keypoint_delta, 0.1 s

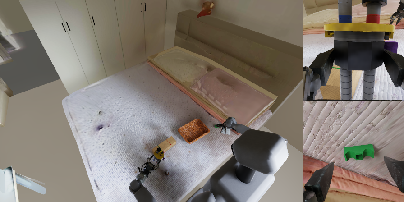R 737 1429 973, 8 87 49, -99 0 17, 77. L 53 1329 595, 60 -2 80, 80 14 -59, 64. Camera 1495, 0 73 69, 100 0 0

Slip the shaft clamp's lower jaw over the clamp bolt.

R501505508505499499496499501 L500500500485497512516503489
